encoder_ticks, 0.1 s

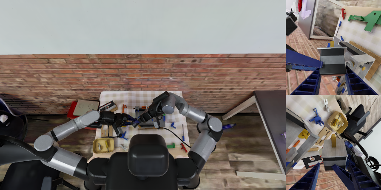R joints -79 -58 48 -109 -114 67 108, 308 36 344, -19 63 -76, -70 45 55, 58. L joints -69 92 -66 -123 -30 -39 56, 300 55 329, -4 -85 -52, -30 51 -81, 42. Camera 25 -4 1296, 45 0 -89, -1 -100 0
1155,1386,2597,806,750,2814,3274,58,1264,3090,1296,649,1703,1608,2687,42

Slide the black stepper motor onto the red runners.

1155,1391,2603,799,763,2805,3281,59,1264,3090,1296,649,1703,1608,2687,30
